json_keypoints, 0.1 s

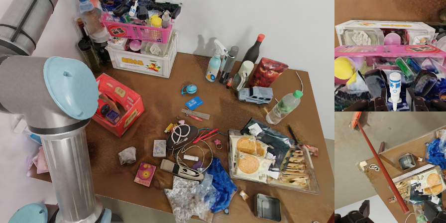R 372 -372 434, 47 -1 -88, 3 100 1, 87. L 802 619 377, 42 18 -89, -39 92 0, 36. Camera 231 5 809, 42 30 -86, 58 -81 0
{"right": {"points": [315.7, -371.1, 539.9, 370.0, -425.7, 433.3, 373.3, -318.3, 434.2]}, "left": {"points": [751.9, 597.0, 484.0, 791.1, 644.4, 377.2, 813.1, 593.0, 377.1]}}

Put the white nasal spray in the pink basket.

{"right": {"points": [315.7, -371.1, 539.9, 370.0, -425.8, 433.4, 373.3, -318.2, 434.2]}, "left": {"points": [744.1, 594.1, 503.5, 786.1, 643.1, 398.5, 808.3, 591.3, 398.3]}}
